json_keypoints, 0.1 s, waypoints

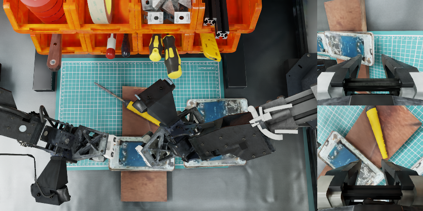R -103 -29 66, 16 34 -93, 61 -77 -17, 38. L -145 103 63, -20 -42 -89, 6 90 -43, 38. Camera -151 -9 689, 18 -4 -98, -2 -100 3
{"right": {"points": [-122.7, -69.1, 177.6, -120.8, -6.3, 71.3, -85.3, -51.2, 61.3]}, "left": {"points": [-121.8, 152.4, 169.1, -143.8, 128.6, 50.0, -147.1, 76.5, 75.1]}}

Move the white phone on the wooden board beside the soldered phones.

{"right": {"points": [-131.7, -89.7, 182.0, -145.7, -24.7, 77.7, -116.6, -74.0, 60.2]}, "left": {"points": [-109.8, 147.4, 166.5, -144.2, 125.9, 49.8, -146.2, 72.7, 75.0]}}
